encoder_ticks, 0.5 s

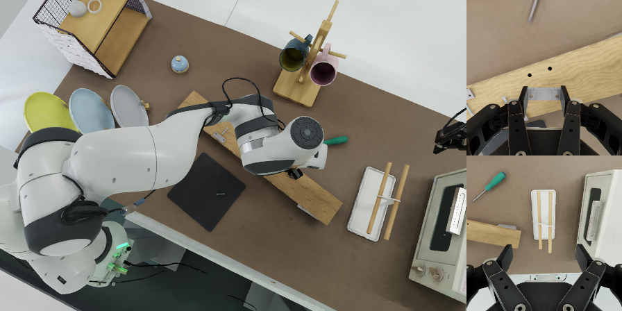R joints -1 6 6 -79 -2 82 6, 565 -369 381, -5 -5 -100, 0 -100 5, 88. L joints -24 22 -28 -101 15 123 -21, 474 -42 106, 5 0 -100, -55 -83 -3, 45. Camera 228 16 979, 23 10 -97, 41 -91 0
2031,2119,2115,1152,2021,2978,2115,88,1777,2302,1725,896,2219,3447,1812,45

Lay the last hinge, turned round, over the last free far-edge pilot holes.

2031,2119,2115,1152,2021,2978,2115,88,1749,2361,1765,965,2200,3421,1626,5
